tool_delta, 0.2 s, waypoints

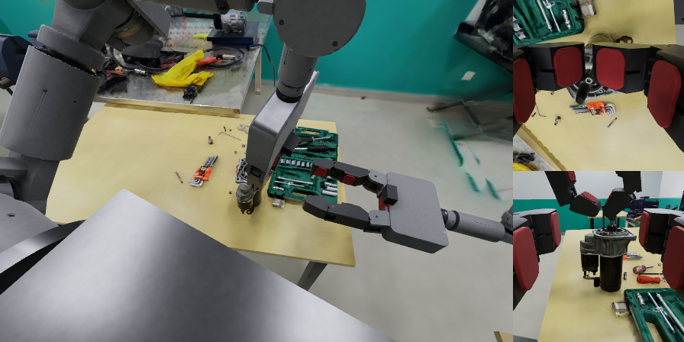R 145 460 342, -95 -3 31, 31 1 95, 106. L 20 466 382, -11 97 22, -52 13 -84, 2. Base. Head 29 50. Camera 674, 0 76 64, 100 0 0

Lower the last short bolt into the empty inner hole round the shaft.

R500500500500500500499 L500502503501499500498 B500500500 E500500
